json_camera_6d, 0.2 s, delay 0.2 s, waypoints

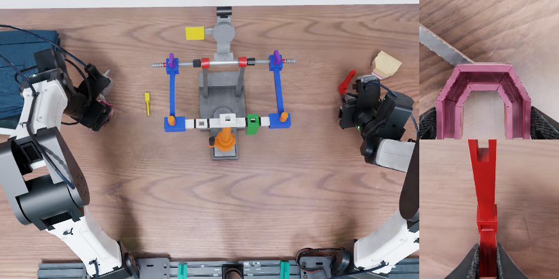R 363 -112 936, -16 -60 78, 98 -16 8, 12. L -293 -67 916, 14 12 98, 85 50 -18, 68. Camera 891, 0 -33 -94
{"right": {"position": [0.363, -0.112, 0.936], "rotation": [-0.077, -0.781, -0.620, 0.985, -0.157, 0.076], "gripper": 0.012}, "left": {"position": [-0.293, -0.067, 0.916], "rotation": [0.509, -0.860, 0.032, 0.850, 0.496, -0.179], "gripper": 0.068}}

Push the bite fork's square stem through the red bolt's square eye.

{"right": {"position": [0.314, -0.003, 0.884], "rotation": [-0.386, -0.598, -0.702, 0.603, -0.740, 0.298], "gripper": 0.000}, "left": {"position": [-0.224, 0.081, 0.859], "rotation": [0.789, -0.613, -0.048, 0.571, 0.760, -0.310], "gripper": 0.027}}
